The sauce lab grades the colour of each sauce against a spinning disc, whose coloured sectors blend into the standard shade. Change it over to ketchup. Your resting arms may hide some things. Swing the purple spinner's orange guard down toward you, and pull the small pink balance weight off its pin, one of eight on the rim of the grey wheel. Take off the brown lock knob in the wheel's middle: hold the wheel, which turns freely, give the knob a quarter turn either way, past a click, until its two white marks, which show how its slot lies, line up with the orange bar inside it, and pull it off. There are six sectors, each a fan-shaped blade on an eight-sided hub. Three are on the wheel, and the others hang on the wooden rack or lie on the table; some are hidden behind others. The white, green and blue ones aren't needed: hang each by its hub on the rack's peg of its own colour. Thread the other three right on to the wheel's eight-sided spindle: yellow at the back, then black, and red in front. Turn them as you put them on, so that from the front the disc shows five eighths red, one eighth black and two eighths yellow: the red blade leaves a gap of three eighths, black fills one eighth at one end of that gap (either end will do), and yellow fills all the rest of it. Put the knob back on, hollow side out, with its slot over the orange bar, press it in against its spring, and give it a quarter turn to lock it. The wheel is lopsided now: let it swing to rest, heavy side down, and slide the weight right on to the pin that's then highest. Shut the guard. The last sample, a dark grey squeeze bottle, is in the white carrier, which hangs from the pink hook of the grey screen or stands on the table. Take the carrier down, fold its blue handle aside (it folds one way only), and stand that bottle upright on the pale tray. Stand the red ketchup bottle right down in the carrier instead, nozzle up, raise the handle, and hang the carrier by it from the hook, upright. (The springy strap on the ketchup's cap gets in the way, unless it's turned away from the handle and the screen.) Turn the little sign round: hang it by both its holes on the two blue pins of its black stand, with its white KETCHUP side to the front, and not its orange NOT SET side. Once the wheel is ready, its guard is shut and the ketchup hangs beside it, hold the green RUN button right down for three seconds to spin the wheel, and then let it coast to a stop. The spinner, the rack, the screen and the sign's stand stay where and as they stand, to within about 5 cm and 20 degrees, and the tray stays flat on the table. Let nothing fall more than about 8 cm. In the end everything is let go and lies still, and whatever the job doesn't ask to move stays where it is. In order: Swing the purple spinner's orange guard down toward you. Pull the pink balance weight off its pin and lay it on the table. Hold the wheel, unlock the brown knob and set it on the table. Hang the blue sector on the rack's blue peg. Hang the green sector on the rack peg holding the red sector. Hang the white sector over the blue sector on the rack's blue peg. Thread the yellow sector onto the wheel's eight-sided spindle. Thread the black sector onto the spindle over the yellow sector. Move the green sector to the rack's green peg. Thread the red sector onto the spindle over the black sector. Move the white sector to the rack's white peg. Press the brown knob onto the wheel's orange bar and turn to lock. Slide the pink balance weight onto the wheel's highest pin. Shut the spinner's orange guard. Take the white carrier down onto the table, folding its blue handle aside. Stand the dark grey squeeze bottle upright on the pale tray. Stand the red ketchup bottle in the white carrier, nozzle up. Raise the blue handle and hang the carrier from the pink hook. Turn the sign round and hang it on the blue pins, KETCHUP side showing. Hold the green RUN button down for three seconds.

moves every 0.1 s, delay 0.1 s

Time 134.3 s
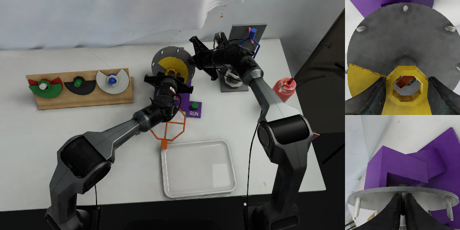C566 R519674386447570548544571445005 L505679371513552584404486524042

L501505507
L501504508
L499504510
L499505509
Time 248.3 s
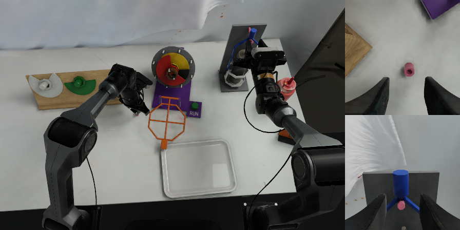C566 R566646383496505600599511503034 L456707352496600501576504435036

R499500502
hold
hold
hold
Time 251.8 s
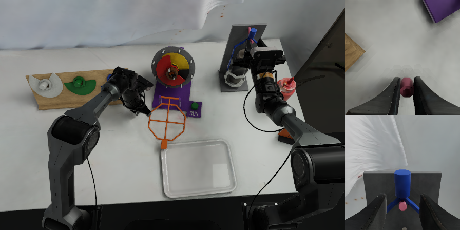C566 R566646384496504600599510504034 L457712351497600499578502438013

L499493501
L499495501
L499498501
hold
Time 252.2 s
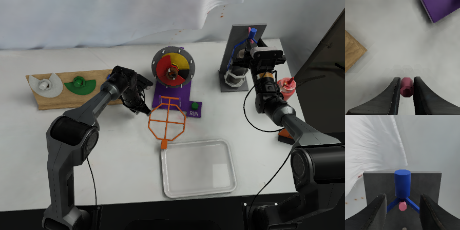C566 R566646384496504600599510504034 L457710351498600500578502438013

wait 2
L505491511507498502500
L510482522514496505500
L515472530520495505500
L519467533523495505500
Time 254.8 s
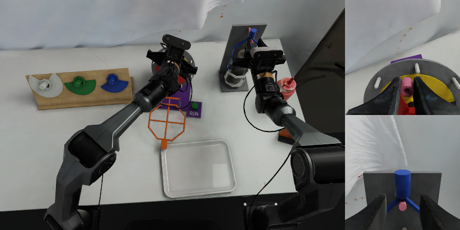C566 R566646384496504600599510504034 L496663382507553585595524478013

L508505506
L507506506
L508505506
L507504504
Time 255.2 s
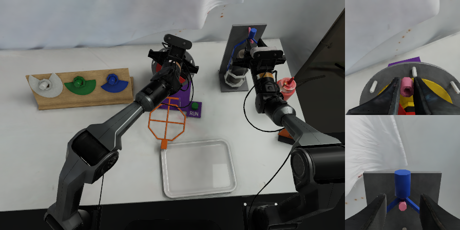C566 R566646384496504600599510504034 L497664383507552585595523478013

L506503503
L505502502
L505502502
L505502502
L505502502
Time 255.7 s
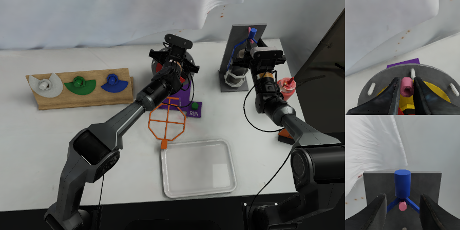C566 R566646384496504600599510504034 L498664384507552585595523478013

L504503501
L503501501
hold
hold
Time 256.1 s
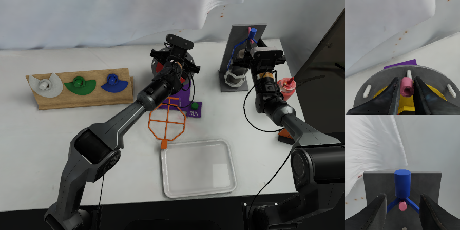C566 R566646384496504600599510504034 L499665384509552585594523476013

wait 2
L502500499
L505501497
L505501498
L503502499
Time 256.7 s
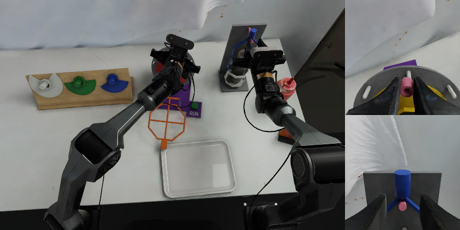C566 R566646384496504600599510504034 L499665385508551585594524476013

L503501498
L502501498
L502501498
L502501498
L502501498
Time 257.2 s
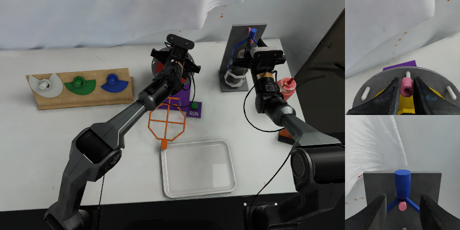C566 R566646384496504600599510504034 L499665385509551585594524476013

L501501498
hold
hold
hold
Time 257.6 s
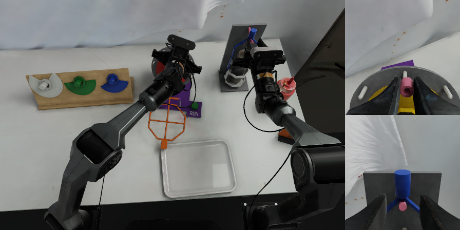C566 R566646384496504600599510504034 L500665384509551585594523476013

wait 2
L498502502
L496503504
L497503505
L499504505
L499504507
L499503508
L499502509
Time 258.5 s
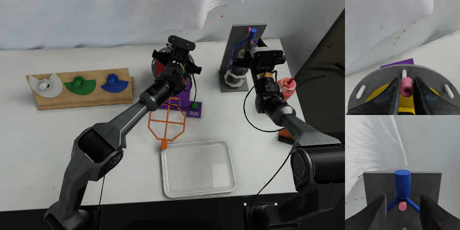C566 R566646384496504600599510504034 L500666385508552585594524477013

L499503509
L499503507
L499501504
L499500503
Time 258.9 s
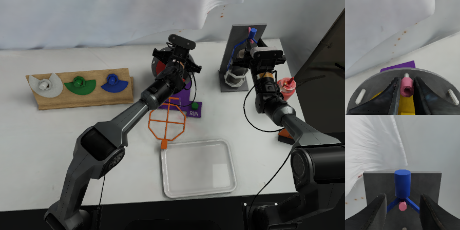C566 R566646384496504600599510504034 L500667387508551585594525476013

L499500503
L499500503
L499500502
hold
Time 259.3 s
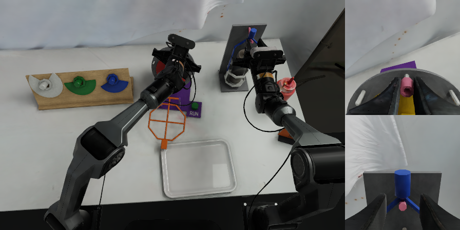C566 R566646384496504600599510504034 L499667387508552585594524477013

hold
hold
hold
hold
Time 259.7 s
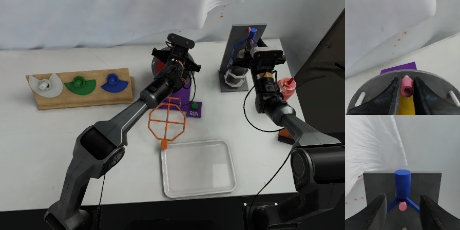C566 R566646384496504600599510504034 L500667387509552585594524476013

hold
L500502503
L500504505
L501505507
L501505508
L501504507
L500503505
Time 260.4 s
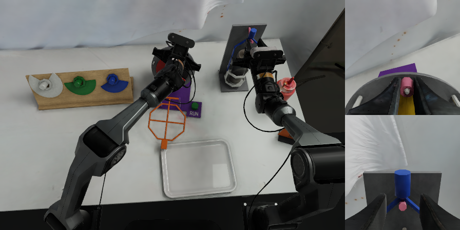C566 R566646384496504600599510504034 L500669390509551585594523476013

L500502503500500500518
L499501502500499500518
L499501502500499500512
hold
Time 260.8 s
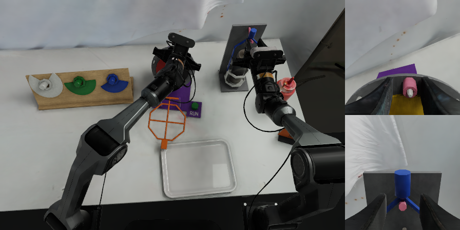C566 R566646384496504600599510504034 L500669390509552585594523476029

hold
hold
hold
L498494488
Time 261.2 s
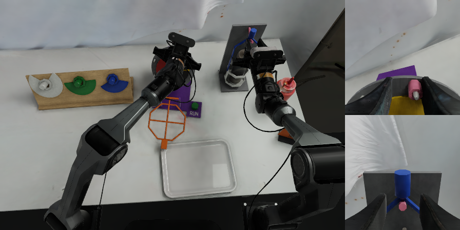C566 R566646384496504600599510504034 L500669390509551585594523476029

L498487476500500500500
L498490463497500499521
L502493456495501498521
L504499457494501498512
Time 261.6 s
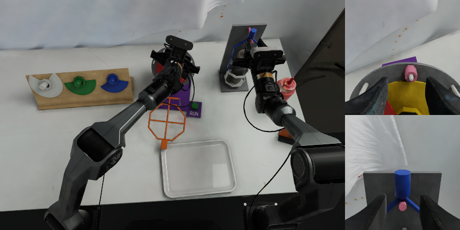C566 R566646384496504600599510504034 L499667382509554584595521477049

L503508458492500498500
L502515458489499498500
L501519457488499497500
L500520456488499497500
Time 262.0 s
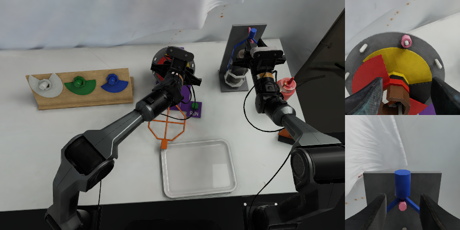C566 R566646384496504600599510504034 L499671369510562578595517475050

L499520455488499497500
L498519456488498497500
L496519455488498498500
L494519455488498498500
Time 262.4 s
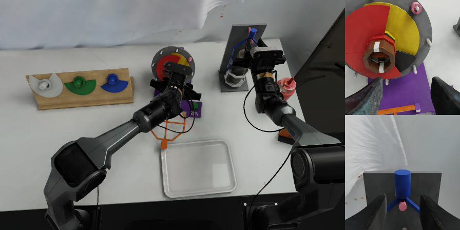C566 R566646384496504600599510504034 L499677356510571570596511475050

L493518456489498499500
L491518456489498499500
L490518455489497500500
L489518456489497500500
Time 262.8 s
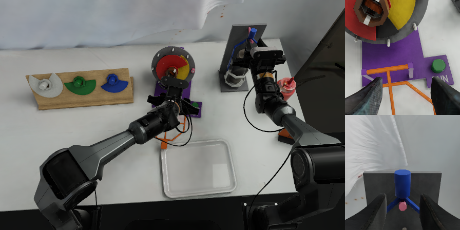C566 R566646384496504600599510504034 L496683343509578561597507477050

L488517456489497500500
L486517456489497500500
L485517457489497500500
L483517457490497501500
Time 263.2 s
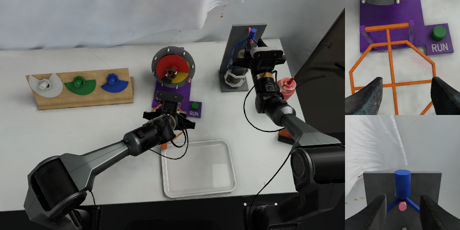C566 R566646384496504600599510504034 L492688329507585552598504480050

L483516459490497501500
L484515462491497501500
L487511469493497501500
L489512476494498501500
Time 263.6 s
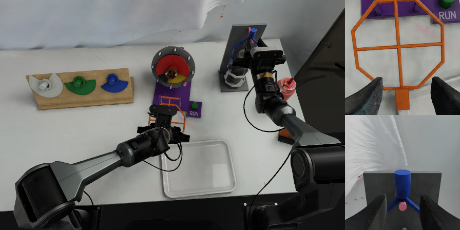C566 R566646384496504600599510504034 L487693318505589545599502484050

L491513481495499501500
L492513484496499501500
L494511486497499501500
L497509488
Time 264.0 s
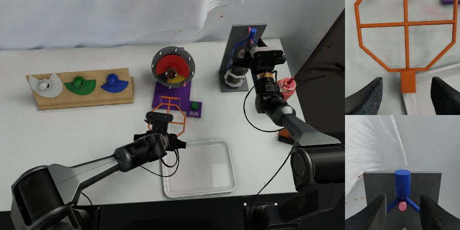C566 R566646384496504600599510504034 L484696314502591541599504486050

L497507490498500500500
L498507490
L497507491498501499500
L498507490
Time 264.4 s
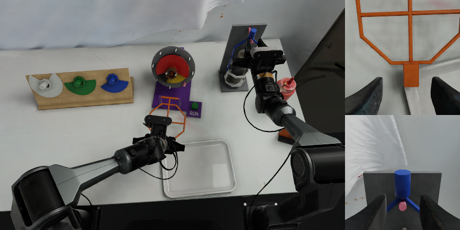C566 R566646384496504600599510504034 L483698312502592539599504487050

L499505492
L500502494
L500501495
L500501495
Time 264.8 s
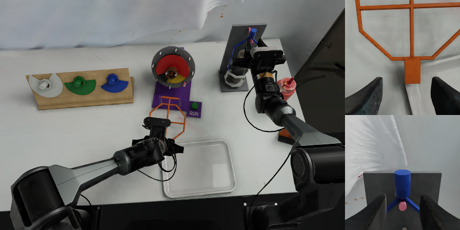C566 R566646384496504600599510504034 L483699311502592539599503486050

L500501495
L500501495
L500500496
L501500498
hold
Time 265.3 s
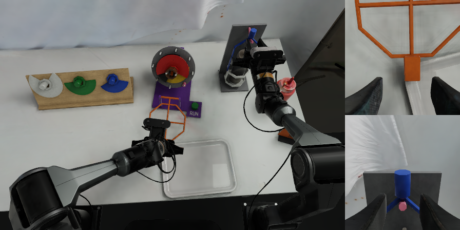C566 R566646384496504600599510504034 L483699310503592538599503486050

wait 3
L501508503500499500500
L503516505500498499500
L504523507499497499500
L504526508500497499500
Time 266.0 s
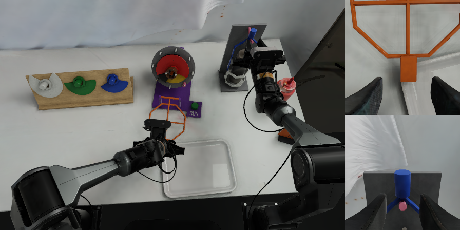C566 R566646384496504600599510504034 L485703310505592538599500488050

L502524509
L500521510
L499517509
L498514508
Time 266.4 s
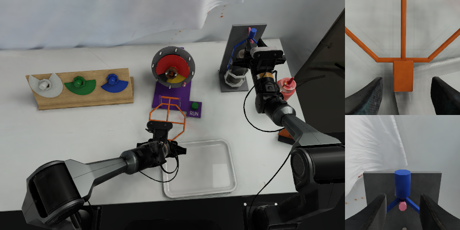C566 R566646384496504600599510504034 L486709312505592538599499489050

L497510507
L497508506
L496506505500500502465
L496505504500500502464
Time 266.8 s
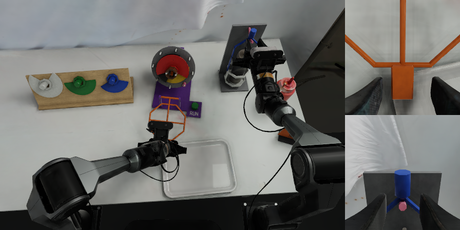C566 R566646384496504600599510504034 L486711312505592538599499489030

L496504504500500502477
L498503504500501501493
L499503503500501501492
L499503503500501501492
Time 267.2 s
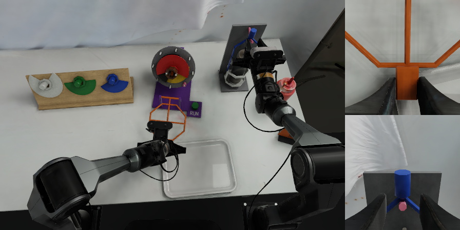C566 R566646384496504600599510504034 L486711313505592538599500489022

L498489499503500501490
L497476494506500500490
L496465491508500500490
L496457489509500499490
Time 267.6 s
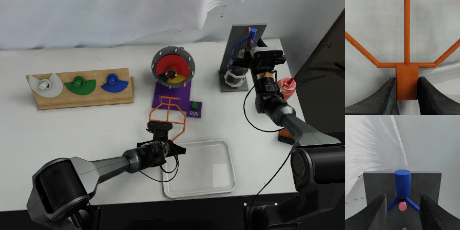C566 R566646384496504600599510504034 L485708312503591541599502488022

L498454492509499498490
L500452496509499497490
L500452498509499496490
L502449499510499496490
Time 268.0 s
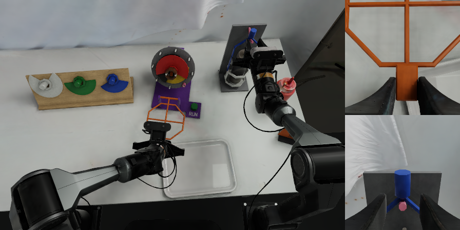C566 R566646384496504600599510504034 L483697311503588548599503488022

L502448504510499495490
L502447509510498495490
L503447512510498495490
L503446514511499495490
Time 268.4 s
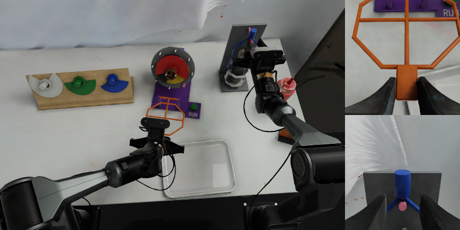C566 R566646384496504600599510504034 L484684313504583556599503488022

L503446519512499495490
L504447523512499495490
L504449526512499495490
L503450529512499496490
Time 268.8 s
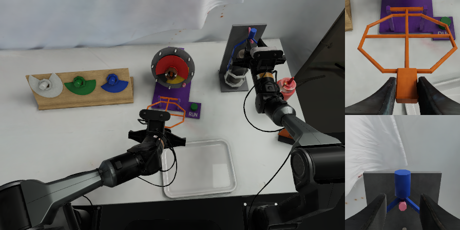C566 R566646384496504600599510504034 L485675317505579561599503488022

L503452534513499496490
L504454538513500496490
L504457540513500496490
L504461540513500496490
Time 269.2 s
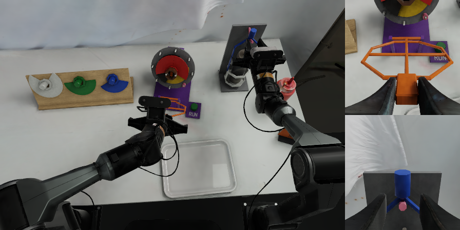C566 R566646384496504600599510504034 L486664325506573568599502489022

L505467542513500497490
L505472543512500497490
L506475543511500497490
L506479542510500497490
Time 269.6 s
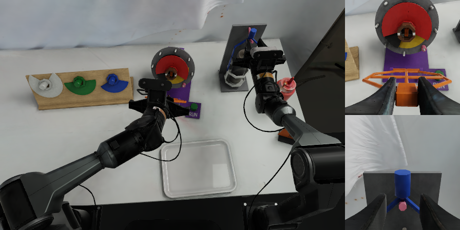C566 R566646384496504600599510504034 L487655339508564577599502489022

L506485542510500497490
L506489542509500497490
L506492542509500497490
L506494542508500498490
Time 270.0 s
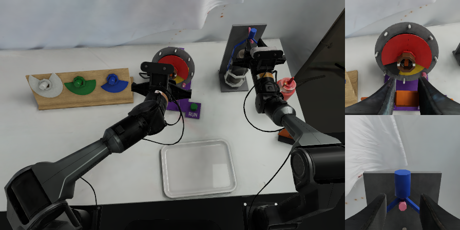C566 R566646384496504600599510504034 L489652350509557582599502488022

L506499541506500498490
L507504540503500498490
L507507539
L506509538501500499490
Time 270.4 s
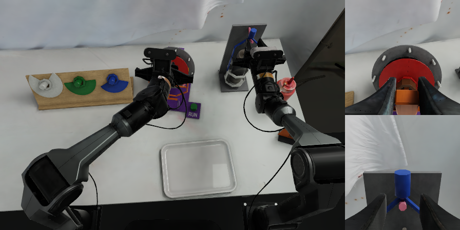C566 R566646384496504600599510504034 L491651364509552585599502488022

L504509525
L504511521497500499490
L503513520494500500490
L503514521493500500490
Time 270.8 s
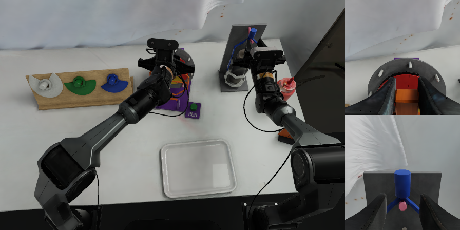C566 R566646384496504600599510504034 L492653372509552585599502488022

L503514517493500500490
L502513514494500500490
L501511508496500500490
L501511506496500500490
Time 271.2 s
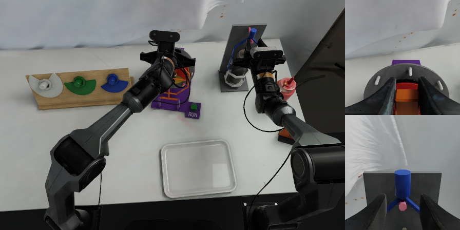C566 R566646384496504600599510504034 L493655377509556582599501488022

L501511506496500501490
L501512507496500501490
L501513507496500501490
L501513506496500501490
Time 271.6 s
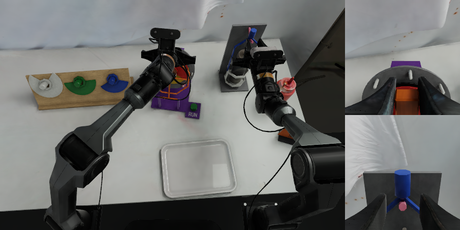C566 R566646384496504600599510504034 L493657379509557581599501488022

L501512504496500501490
L501511502496500501490
L500510500497500501490
L500509499
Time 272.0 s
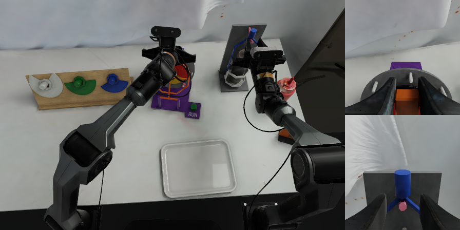C566 R566646384496504600599510504034 L494657381509558581599501488022

L500509499
L500509499
L500508499
L500508499498500501537
L500508499498500501537
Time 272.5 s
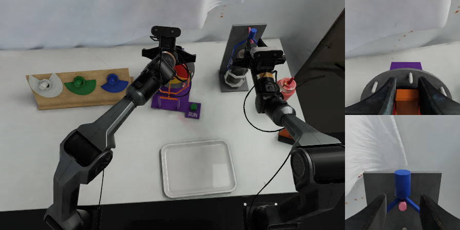C566 R566646384496504600599510504034 L494659381509559580599502488031

L499504498499499500527
L499492499501499499508
L499489499
L499489499
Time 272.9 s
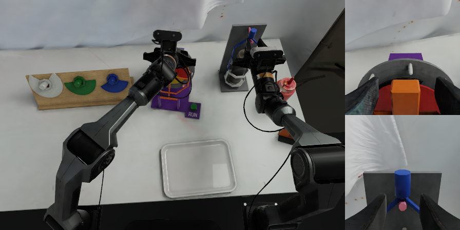C566 R566646384496504600599510504034 L494663380508562578599503488058

L500489499
L501489500
L501492501
L501495501
